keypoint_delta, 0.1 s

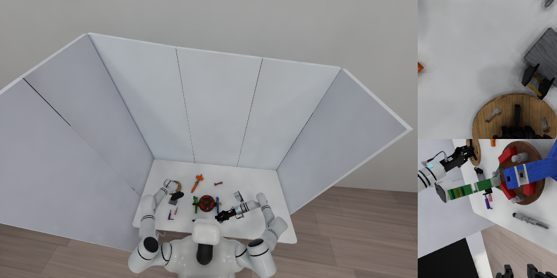R 39 1188 270, -90 37 -24, 42 87 -25, 28. L -325 1313 540, -15 94 31, -91 0 -42, 27. Camera 1334, -1 77 63, 100 2 0

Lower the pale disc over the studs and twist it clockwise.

R500500500502504499499496502 L500500500525500511475500489
